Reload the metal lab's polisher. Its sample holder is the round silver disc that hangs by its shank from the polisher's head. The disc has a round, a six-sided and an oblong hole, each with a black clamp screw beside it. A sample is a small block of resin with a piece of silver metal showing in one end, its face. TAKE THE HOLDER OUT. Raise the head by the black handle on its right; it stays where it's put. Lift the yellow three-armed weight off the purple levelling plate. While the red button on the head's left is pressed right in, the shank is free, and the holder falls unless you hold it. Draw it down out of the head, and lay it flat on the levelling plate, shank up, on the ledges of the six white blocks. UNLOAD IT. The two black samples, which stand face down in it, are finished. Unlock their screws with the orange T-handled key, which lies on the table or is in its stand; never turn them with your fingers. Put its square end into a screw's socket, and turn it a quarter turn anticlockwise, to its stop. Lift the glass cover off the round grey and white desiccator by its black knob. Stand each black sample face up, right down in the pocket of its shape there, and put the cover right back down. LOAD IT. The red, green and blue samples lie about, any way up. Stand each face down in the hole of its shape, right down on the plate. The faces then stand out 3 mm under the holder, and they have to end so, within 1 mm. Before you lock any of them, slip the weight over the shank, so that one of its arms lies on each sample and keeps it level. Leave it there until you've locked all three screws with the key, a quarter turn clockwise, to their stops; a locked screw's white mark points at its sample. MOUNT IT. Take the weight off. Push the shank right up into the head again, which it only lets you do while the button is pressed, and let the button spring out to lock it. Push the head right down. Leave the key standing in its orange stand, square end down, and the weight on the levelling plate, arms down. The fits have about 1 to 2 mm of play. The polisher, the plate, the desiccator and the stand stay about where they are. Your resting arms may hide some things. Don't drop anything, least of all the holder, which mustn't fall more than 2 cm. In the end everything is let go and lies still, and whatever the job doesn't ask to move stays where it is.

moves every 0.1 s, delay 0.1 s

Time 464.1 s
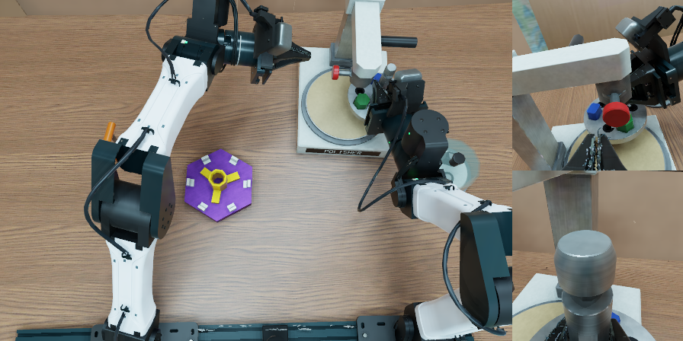C571 R561686355481518596598499520018 L525667353599516496494512401000

L506525497482500501500
L502518500488499501500
L500512500493500501500
L500510500495500501500
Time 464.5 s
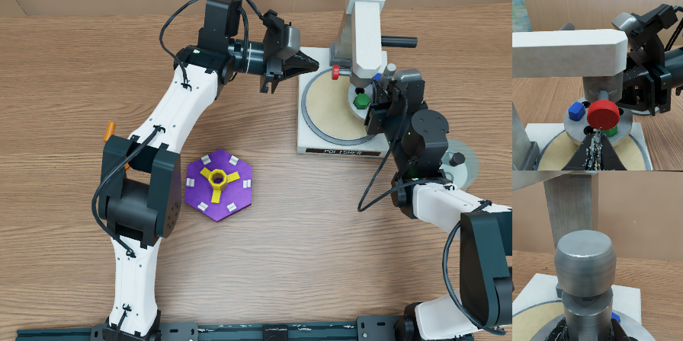C571 R561686355481518596598499520018 L527670352599516494494501400000

L500509500495500501500
L500508501496500500500
L500508501496500500500
L500509501496500500500
